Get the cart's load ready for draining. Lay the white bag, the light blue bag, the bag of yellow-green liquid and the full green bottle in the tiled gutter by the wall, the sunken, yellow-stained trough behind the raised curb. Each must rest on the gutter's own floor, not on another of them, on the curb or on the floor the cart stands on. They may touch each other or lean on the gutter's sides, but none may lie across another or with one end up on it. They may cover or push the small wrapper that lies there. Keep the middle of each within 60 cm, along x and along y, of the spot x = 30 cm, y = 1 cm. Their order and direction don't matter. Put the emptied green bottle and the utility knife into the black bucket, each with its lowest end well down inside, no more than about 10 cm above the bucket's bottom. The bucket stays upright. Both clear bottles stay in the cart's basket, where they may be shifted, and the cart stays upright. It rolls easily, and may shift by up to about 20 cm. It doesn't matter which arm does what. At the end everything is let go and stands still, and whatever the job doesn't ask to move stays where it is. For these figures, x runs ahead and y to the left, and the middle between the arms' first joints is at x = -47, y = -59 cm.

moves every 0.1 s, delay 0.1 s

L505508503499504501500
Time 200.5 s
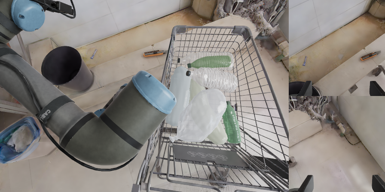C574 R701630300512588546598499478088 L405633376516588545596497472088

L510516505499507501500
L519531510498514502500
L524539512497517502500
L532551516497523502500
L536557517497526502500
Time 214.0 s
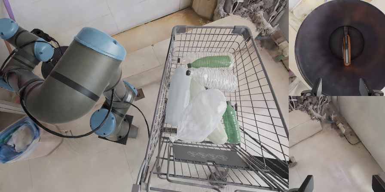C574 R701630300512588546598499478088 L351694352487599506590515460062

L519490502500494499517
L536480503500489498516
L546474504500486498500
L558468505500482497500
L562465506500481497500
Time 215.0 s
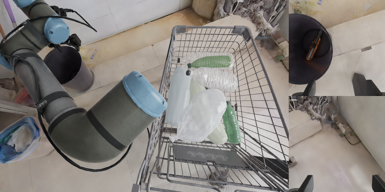C574 R701630300512588546598499478088 L398668356494600500599506509078

L567466506498479498500
L569469506498479498500
L570472505499479498500
L572476505498479498500
L573479504498478498500
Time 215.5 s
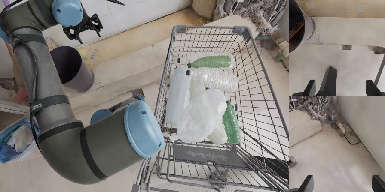C574 R701630300512588546598499478088 L430654358498600495591504542078

L574482503498478498500
L574485502499479498500
L575490501499479498500
L575493500499479498500
L575497498499479498500
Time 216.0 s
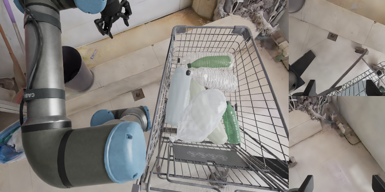C574 R701630300512588546598499478088 L465648359503600493571503570078

L576499498500479498500
L576503498500480498500
L576505497500480498500
L575507497499480498500
L576507497499480498500
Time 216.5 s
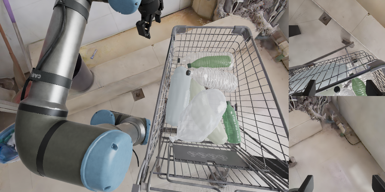C574 R701630300512588546598499478088 L500649357508600495545501589078

L576507497499480498500
L576508497499480498500
L575511497498480498500
L574514498498480498500
L566525498498483498500
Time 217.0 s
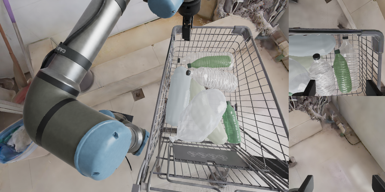C574 R701630300512588546598499478088 L535653356513599496514502599078

L558534498499485498500
L543546497499490499500
L533552497499493499500
L519557497500496500500
L513559498
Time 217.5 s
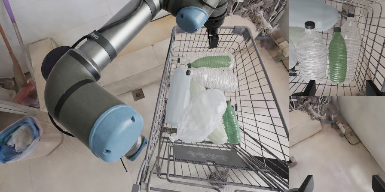C574 R701630300512588546598499478088 L554673355516599497498503600078

L507557498
L505555498
L503543498
L502532498
L501516499
